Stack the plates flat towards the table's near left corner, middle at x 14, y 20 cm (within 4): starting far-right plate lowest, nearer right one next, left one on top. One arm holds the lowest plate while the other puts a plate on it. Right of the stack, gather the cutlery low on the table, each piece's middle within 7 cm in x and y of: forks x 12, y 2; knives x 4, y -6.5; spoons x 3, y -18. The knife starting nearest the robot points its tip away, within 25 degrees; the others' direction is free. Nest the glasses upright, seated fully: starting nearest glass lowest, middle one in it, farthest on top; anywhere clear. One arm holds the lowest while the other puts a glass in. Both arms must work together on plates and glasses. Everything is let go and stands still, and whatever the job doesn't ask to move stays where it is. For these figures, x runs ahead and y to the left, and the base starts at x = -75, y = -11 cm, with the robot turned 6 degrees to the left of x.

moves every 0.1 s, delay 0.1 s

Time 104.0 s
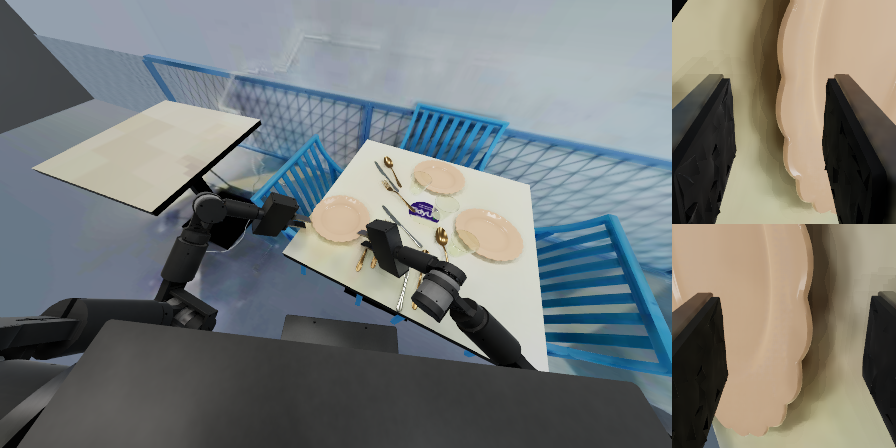C556 R527640334454562564536579450037e602626240 L477642350572564526561424521025e404623272 E506554

R529465494e517496511
R534467494
R533466493
R533466493
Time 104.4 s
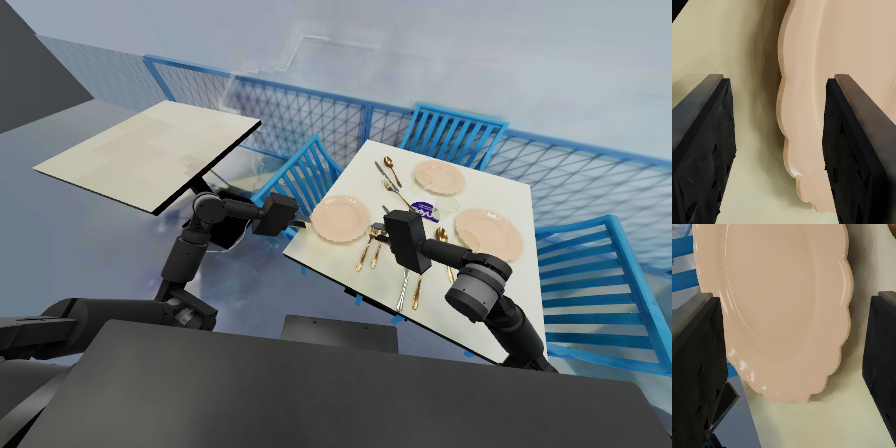C556 R537626331453561564536579450037e606624245 L477642350572564526561424521025e404623272 E506554

R533466494
R519480497e482501502
R504494499
hold
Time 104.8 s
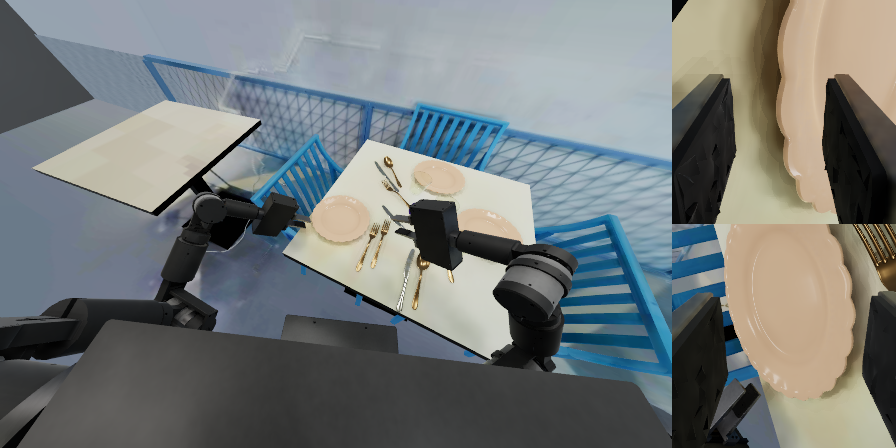C556 R548615329454561564536579450037e605623248 L477642350572564526561424521025e404623272 E506554

hold
hold
R507501504500501499500e502499500
R525503515500503498500e506498503
R547504526499506498500e511497506
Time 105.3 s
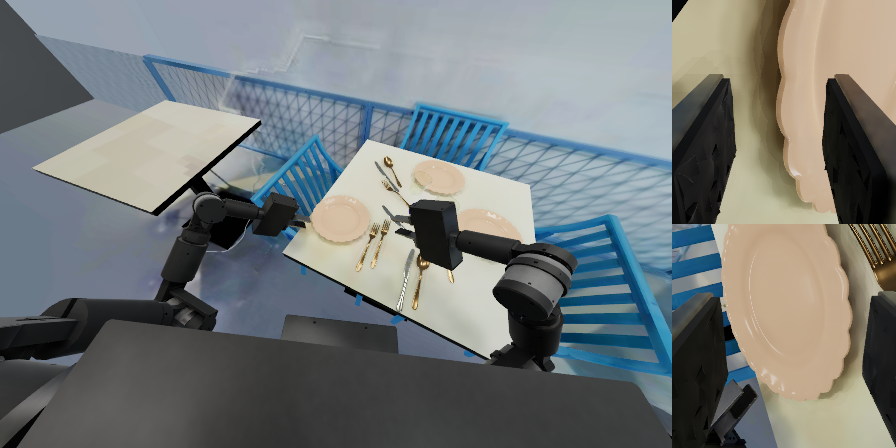C556 R550616331455562564536579450037e606623249 L477642350572564526561424521025e404623272 E506554

R565503532498508498500e515495510
R576500533498509499500e517494511
R580497530499509501500e518493511
R576495524500508503500e517493510
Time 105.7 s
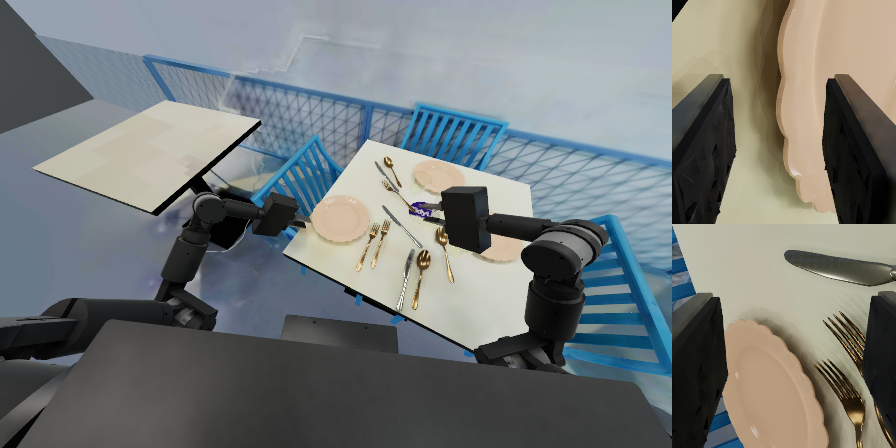C556 R578617344464564568532577444037e611621252 L477642350572564526561424521025e404623272 E506554

R565493518501506505500e514494509
R549493512501504505500e510495507
R529495506501503503500e506496505
R511497502e503498501
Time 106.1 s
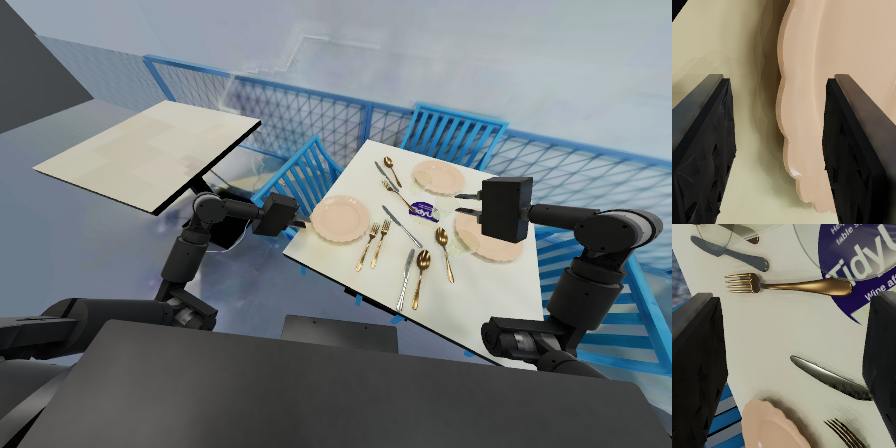C556 R602615351466562571523579443037e617619255 L477642350572564526561424521025e404623272 E506554

R502499500
hold
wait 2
R504502497500500501500e500501497
R516509490501501502500e499507488
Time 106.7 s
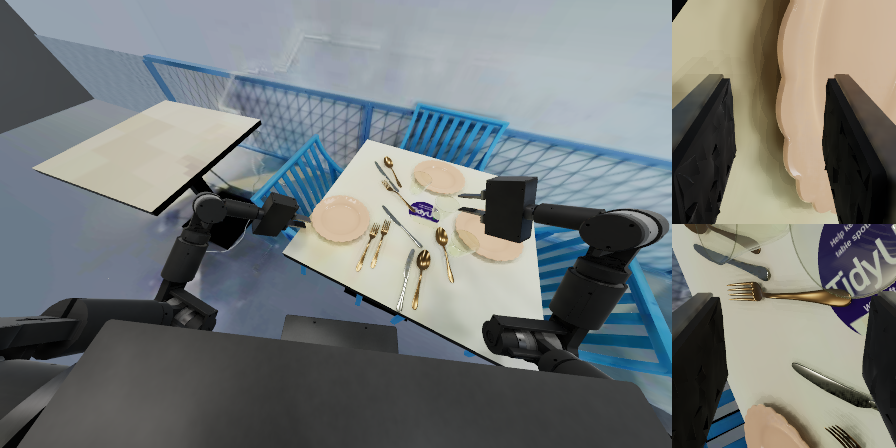C556 R604614351466561571523579443037e617620254 L477642350572564526561424521025e404623272 E506554

R531519481502504503500e497513475
R545527470502506504500e495517464
R556532459502508503500e494517457
R562535451502510501500e492516452
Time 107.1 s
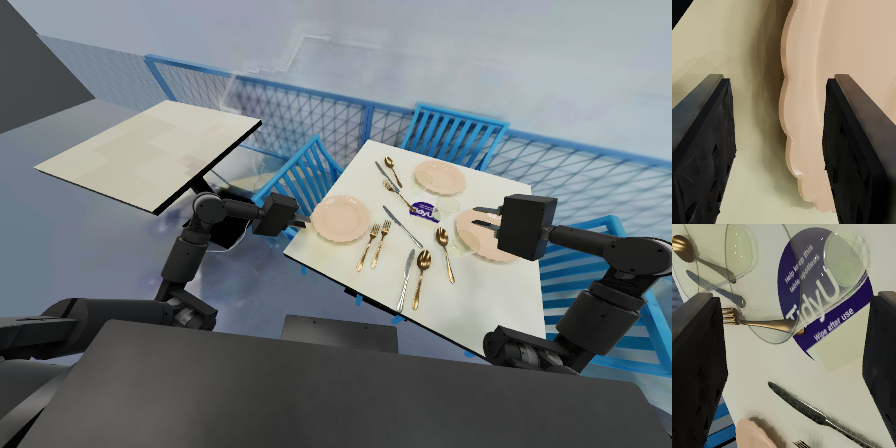C556 R619623341468558575516581444037e616625243 L477642350572564526561424521025e404623272 E506554

R562534445502512498500e491512451
R557530444501511496500e490508456
R545522452499509496500e493504466
R527512470499506498500e496502479
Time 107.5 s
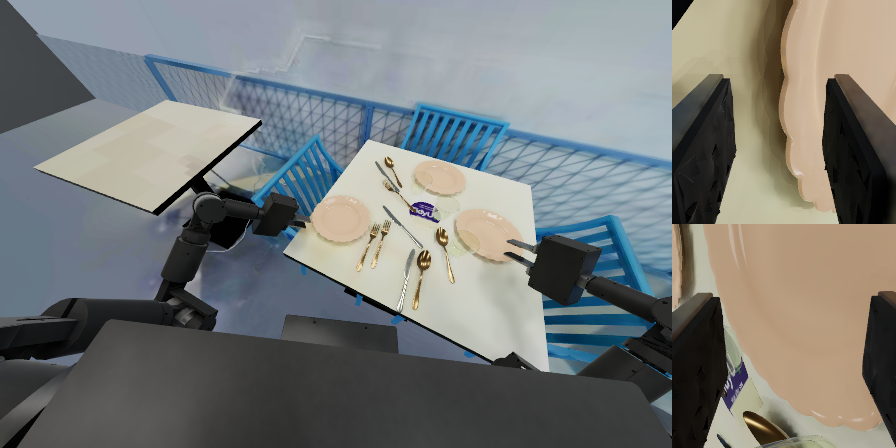C556 R645636319482557580511582444037e613629226 L477642350572564526561424521025e404623272 E506554

R510505488e498500492
R502501498
hold
hold
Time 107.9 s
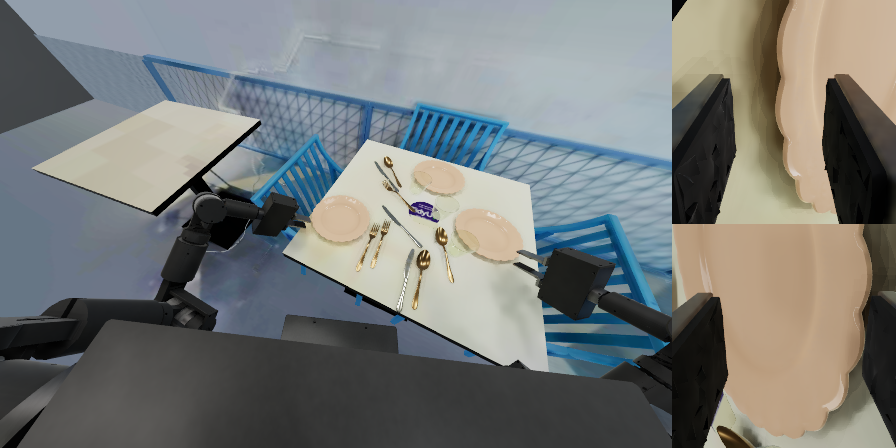C556 R649638314485558580510582443037e612630221 L477642350572564526561424521025e404623272 E506554

hold
R499504501 L503502500500500500493
R498508503 L506505501500500500493
R498509503 L508505501
R498508503 L507504501
R498507503 L506504500
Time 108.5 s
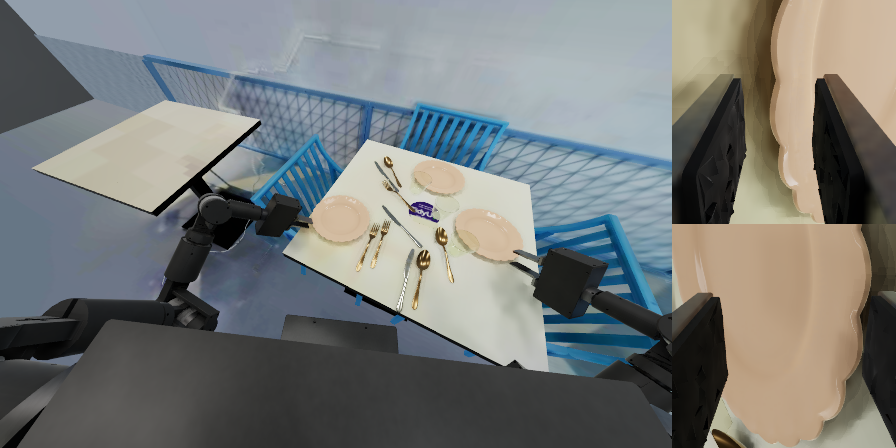C556 R648640315485557581510582444037e610630221 L480644350572564526561423521019e405623272 E506554

R498506502 L505504500
R498506502 L504503501
R499505502 L504503501
R499504502 L504503500
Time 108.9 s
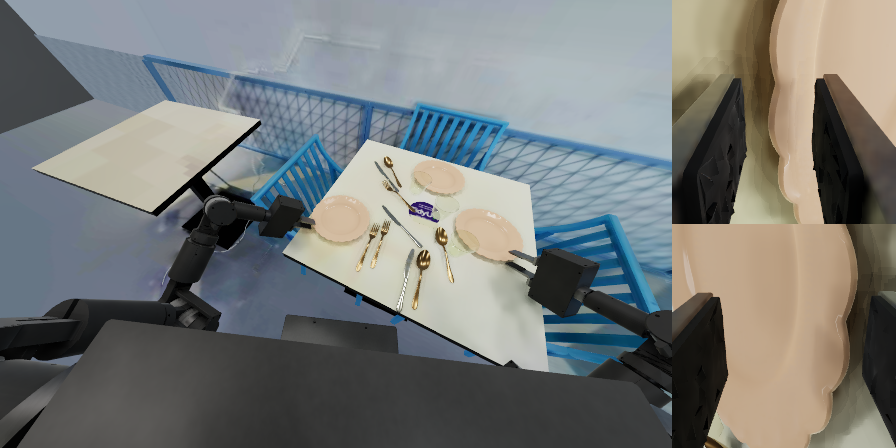C556 R647643316485557581510582444037e609630221 L482646350572564526561423521018e406623272 E506554

R499502503e501499495 L503501500
R499501504e502499496 L503500501
R499501503 L503500501
R499500503 L502501501
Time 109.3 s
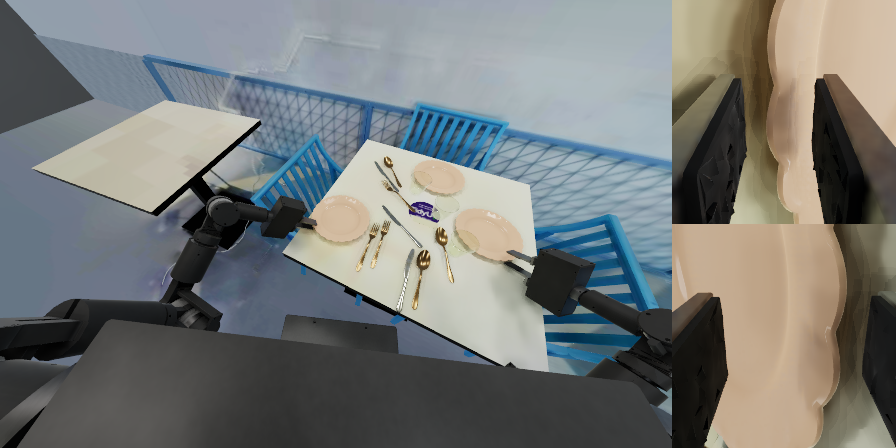C556 R647645317486557581510582444037e609630220 L483647350572564525561423521018e407623272 E506554

R499500503 L502500501
R500500503 L502500501
R500500503
R500499503 L502500500
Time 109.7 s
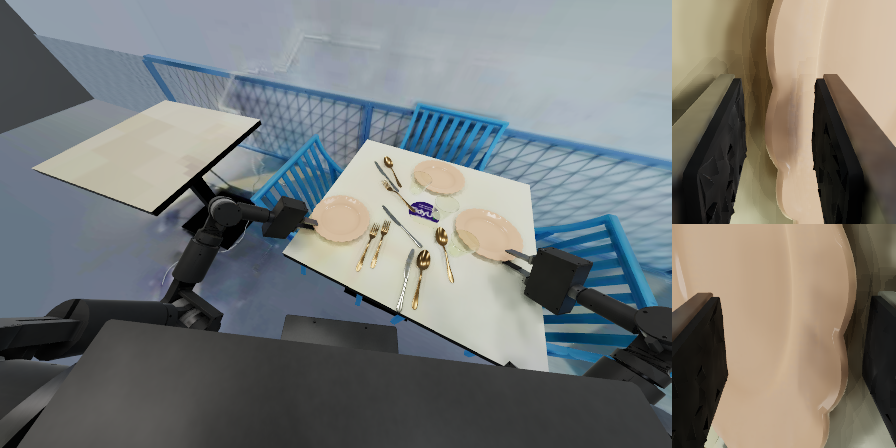C556 R647645318485557581510582444037e609630221 L484647350572564525561423521018e408623272 E506554

R500499503 L502500501
R499500503 L502500501
R499500503
R500500503 L502500500e496499502
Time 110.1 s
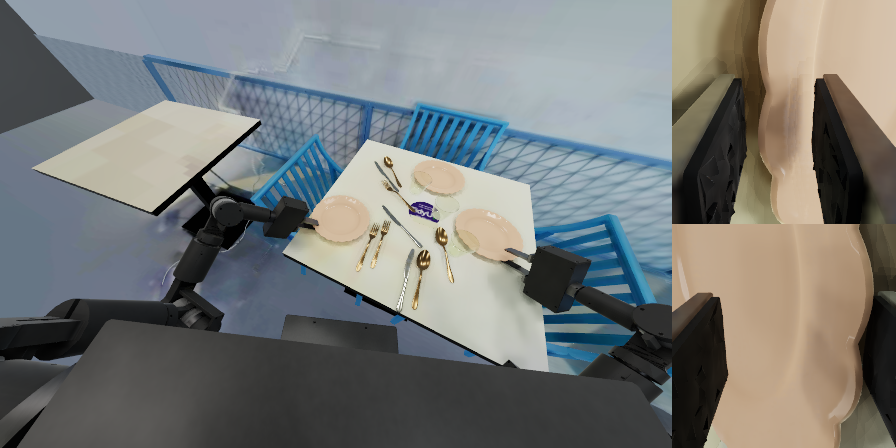C556 R647645319486557581510582444037e609630222 L485647350572564525561423521018e408623272 E506554

R500500503 L502500501e495498503
R499500503e502499496 L501500501
R500499502e503499496 L501500500
hold
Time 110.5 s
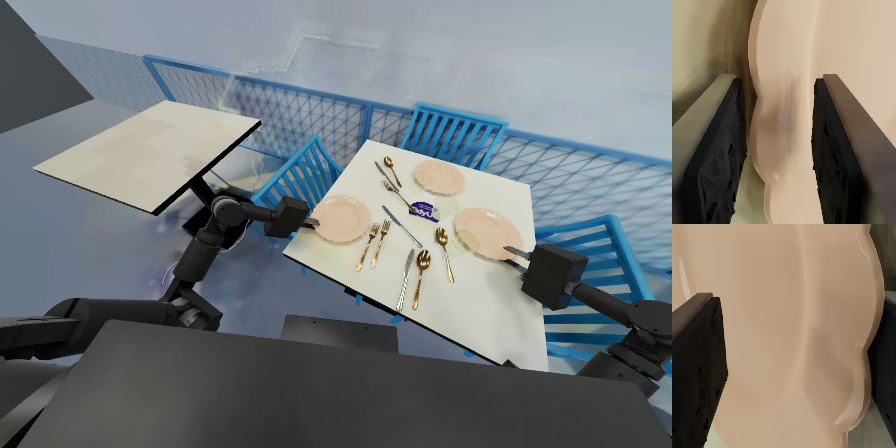C556 R647645321486557581510582444037e609630222 L485647351572564525561423521018e407623273 E506554

hold
hold
hold
R500500500500500500464 L500501500499500500482
R500500500500500500464 L499502500500500500482
